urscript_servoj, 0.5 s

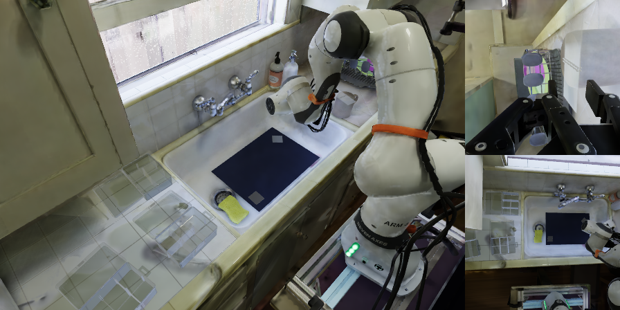R joints -31 45 7 -109 -100 101 64, 457 -475 117, -21 -96 -18, 5 17 -98, 37. Camera -49 565 868, 51 -46 -73, -67 -74 0
servoj([-0.5468, 0.7768, 0.1219, -1.9035, -1.7428, 1.7649, 1.1135])
rq_move(149)

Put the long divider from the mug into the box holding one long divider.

servoj([-0.5622, 0.7837, 0.1372, -1.8939, -1.7417, 1.7645, 1.0926])
rq_move(150)
